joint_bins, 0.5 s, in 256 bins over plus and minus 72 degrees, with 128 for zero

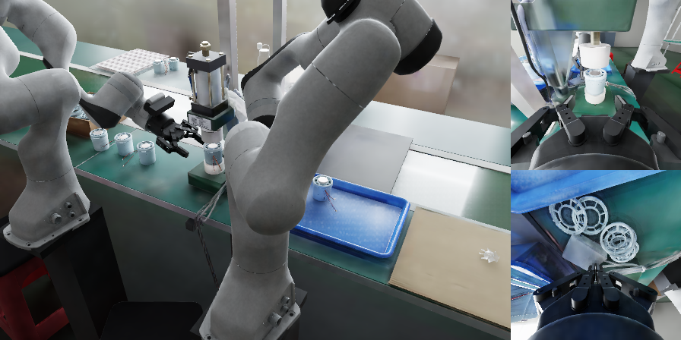R joints 131 -40 -108 -153 59 188 11, 391 -82 46, 13 56 -82, -98 22 0, 1. L joints 79 53 -71 -158 -46 155 101, 339 101 88, 0 -93 -37, -100 0 1, 80. Camera -515 -587 744, 72 40 -57, 48 -88 -1

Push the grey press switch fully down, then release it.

128 128 128 128 130 128 127 1 127 128 128 128 128 129 128 240
